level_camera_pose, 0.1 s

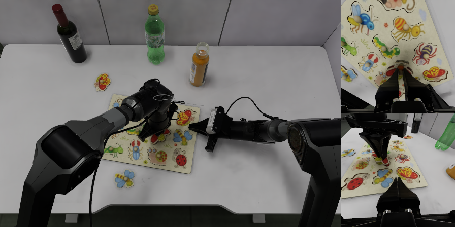R 81 830 352, -85 46 25, 28 0 96, 0. L -29 814 332, 0 100 -2, 69 1 72, 11. Camera 847, 1 90 43, 100 -1 0
R520707338415546525528500596000 L493704333500600498569501572011

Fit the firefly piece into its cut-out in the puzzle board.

R521709337416549525528501596000 L492706333499600497570503572000
